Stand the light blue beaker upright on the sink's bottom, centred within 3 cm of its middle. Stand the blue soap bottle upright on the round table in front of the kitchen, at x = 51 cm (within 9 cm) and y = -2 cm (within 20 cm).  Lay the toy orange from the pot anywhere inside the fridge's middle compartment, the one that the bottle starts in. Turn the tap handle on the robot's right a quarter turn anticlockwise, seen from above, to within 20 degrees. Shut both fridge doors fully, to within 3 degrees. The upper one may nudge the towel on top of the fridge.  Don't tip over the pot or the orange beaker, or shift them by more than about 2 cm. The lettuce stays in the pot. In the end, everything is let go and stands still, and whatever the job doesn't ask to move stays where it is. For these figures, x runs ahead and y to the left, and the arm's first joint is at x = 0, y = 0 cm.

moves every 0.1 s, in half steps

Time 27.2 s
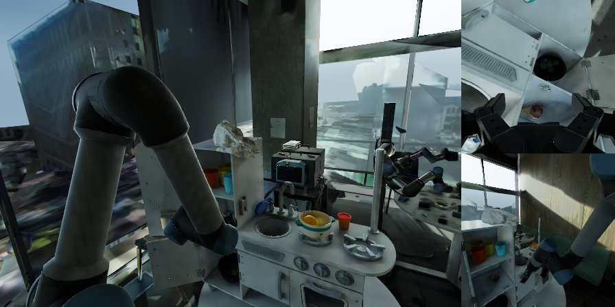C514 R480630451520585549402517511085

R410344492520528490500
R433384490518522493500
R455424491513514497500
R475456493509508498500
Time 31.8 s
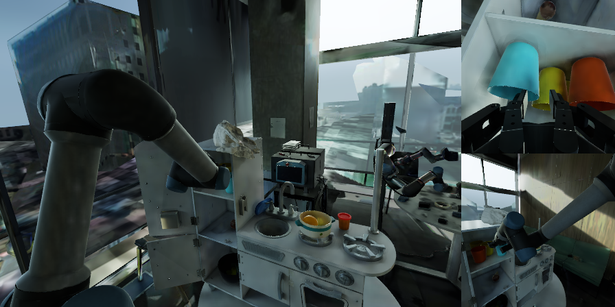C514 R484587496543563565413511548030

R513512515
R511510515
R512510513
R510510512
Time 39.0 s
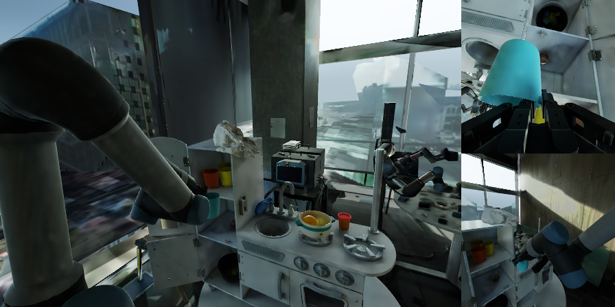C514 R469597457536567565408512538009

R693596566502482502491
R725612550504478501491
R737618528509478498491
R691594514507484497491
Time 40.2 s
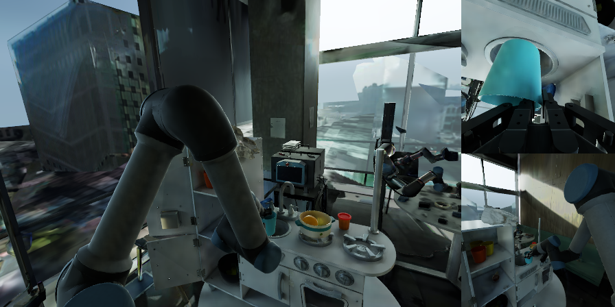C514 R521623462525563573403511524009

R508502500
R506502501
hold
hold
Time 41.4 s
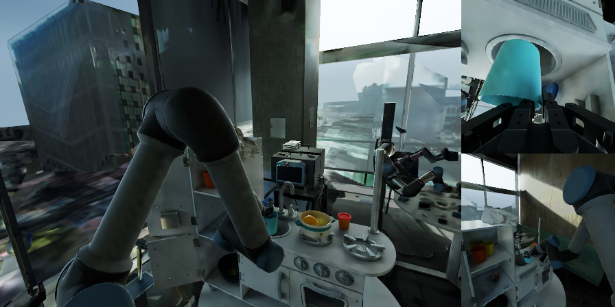C514 R523624464526562574404512524009

R514500540
R514504542
R514510542
R514514542
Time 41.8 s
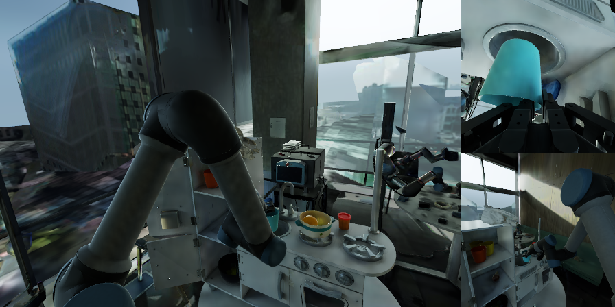C514 R525624469526562574404512524009

R514516544
R514518544
R516518544
R516518544
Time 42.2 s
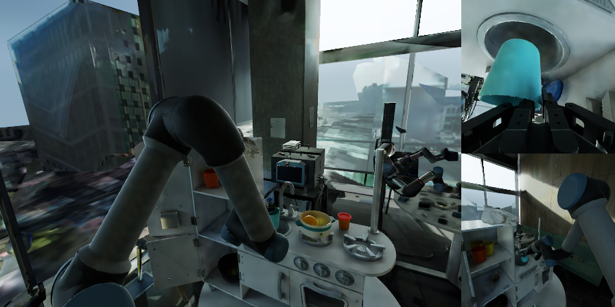C514 R527626474526562574404512524009

R513516537
R508524530
R506532522
R503540517
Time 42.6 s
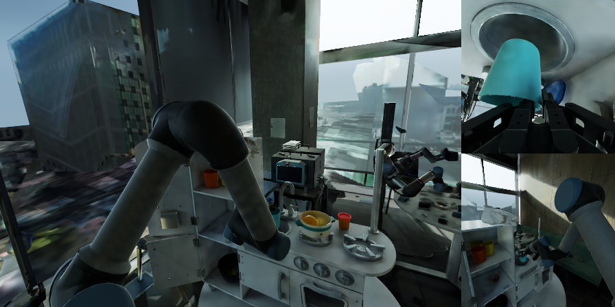C514 R528628478526563574404511524009

R503544515
R502544513
R502542511
R502538511
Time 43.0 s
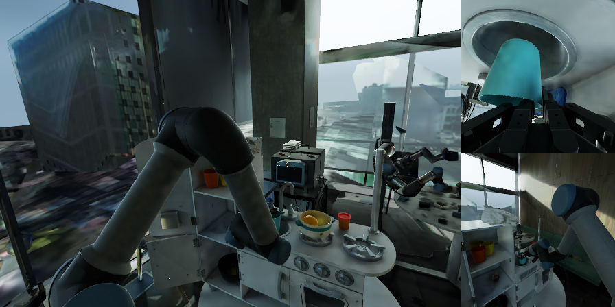C514 R529633479526563574404511524009

R500536508
R500532508
R501526506
R499522506
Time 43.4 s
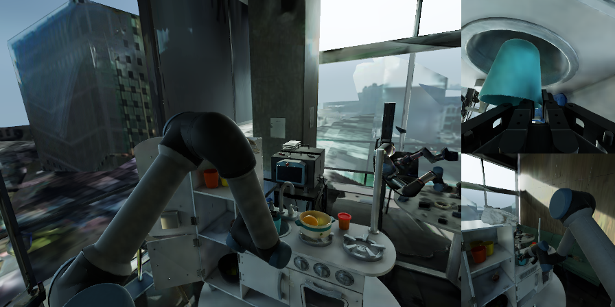C514 R529637480526563574404511524009

R499522504
R497520504
R498520502
R498518502
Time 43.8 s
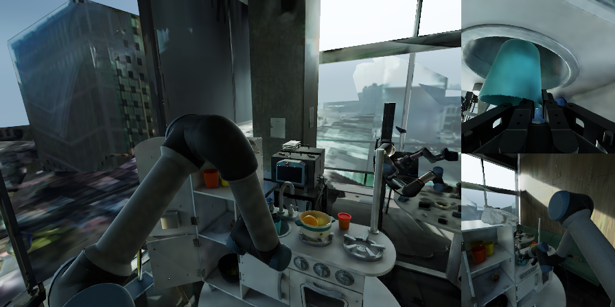C514 R529640480526563574404511524009

R498518502
R498516502
R498514502
R498512502
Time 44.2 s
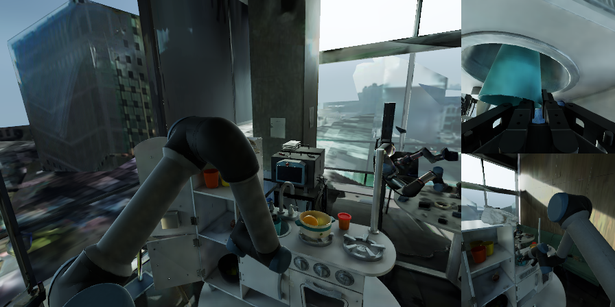C514 R529641480526563574404511524009

R498512502
R498510502
R498510502
R498510502
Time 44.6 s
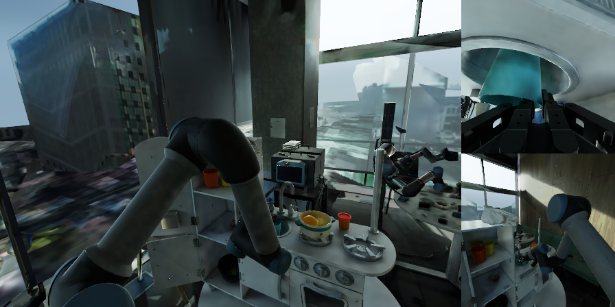C514 R529643480526563574404511524009

R498510502
R498510502
R498510500
R498510500
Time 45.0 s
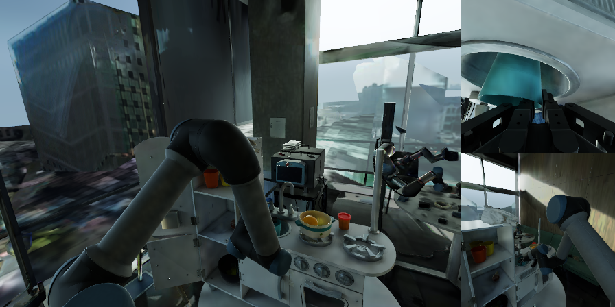C514 R529644480526563574404511524009

R498510500
R500510502
R500508502
R500506502
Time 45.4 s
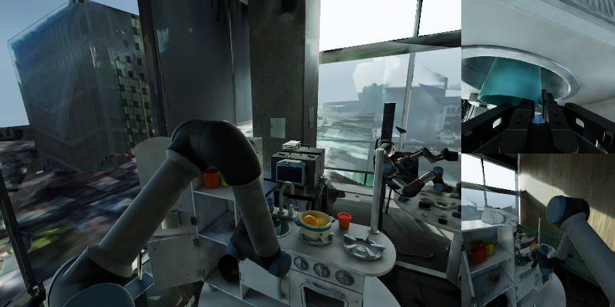C514 R529645480526563574404511524009

R500504502
hold
hold
hold
R498500500500500500521
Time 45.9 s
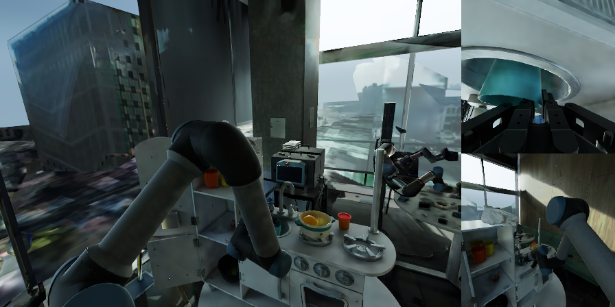C514 R529645481526563574404511524009

R498500500500500500521
R498500500500500500521
R498500498500500500521
R498500498500500500518
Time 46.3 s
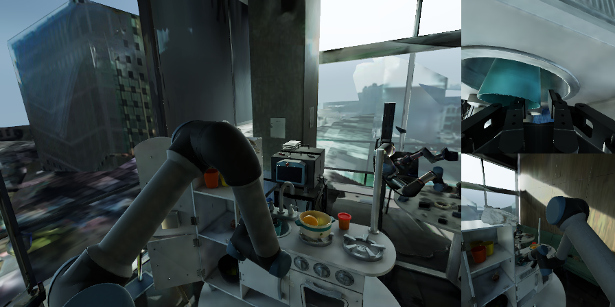C514 R529645481526562574404511524028

hold
hold
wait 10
R504460501
R507376495
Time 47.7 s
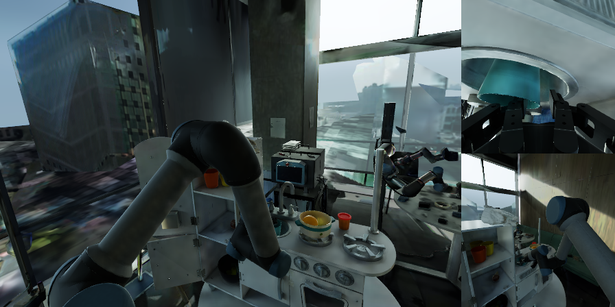C514 R529644480525563574404511524030

R503298484
R496280479
R494324480
R491382484
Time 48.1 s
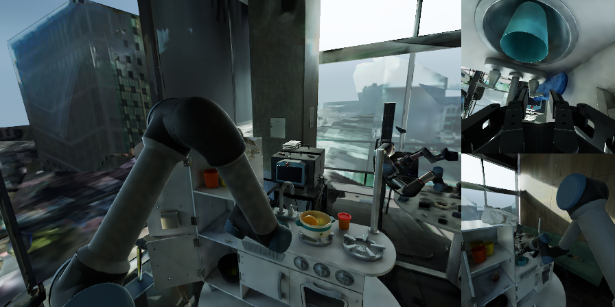C514 R529621479526562574404511524030

R494436489
R495470493
R497486495
R498496498
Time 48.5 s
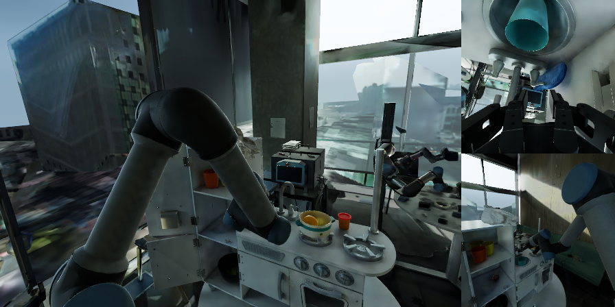C514 R529615478526562574404511524030

hold
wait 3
R502502502500500502500
R507504504501504506500
R515508507499510514500
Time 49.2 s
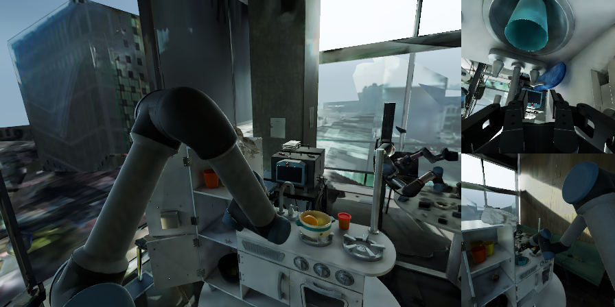C514 R529615478525563574404511524030

R526512513500516522500
R537516518500524531500
R549520522498532540500
R558524526499540547500
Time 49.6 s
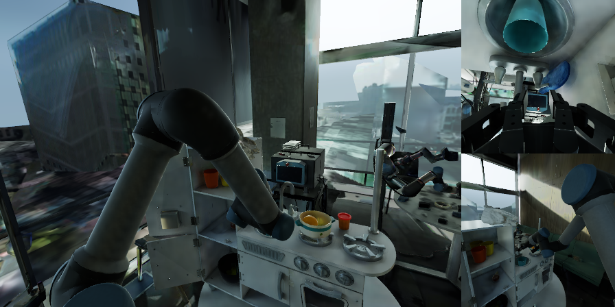C514 R533617480524566571405499532030

R566528528497548555500
R572528529496556560500
R576530530495562564500
R578530530494568568500
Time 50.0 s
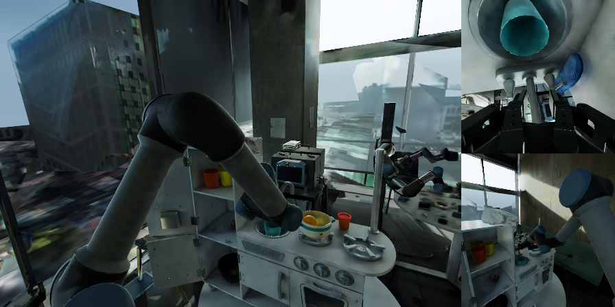C514 R541620483522573565417478552030

R578528528494572570500
R578526526494576570500
R577524524492580570500
R575522521490582567500
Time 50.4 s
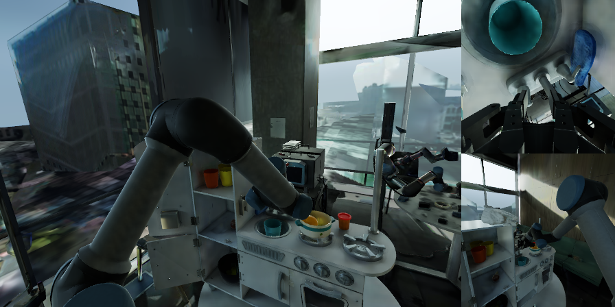C514 R550623486518580557447460574030

R572520517488584567500
R567516514489584563500
R563512511488584561500
R558510508486582556500
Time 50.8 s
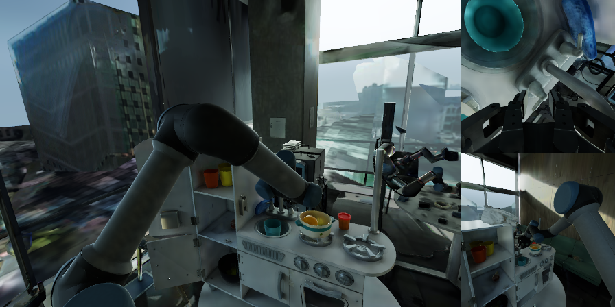C514 R557624488514586548482454587030

R552508505485580552500
R547504501486576548500
R541502498485572542500
R535502497486566538500
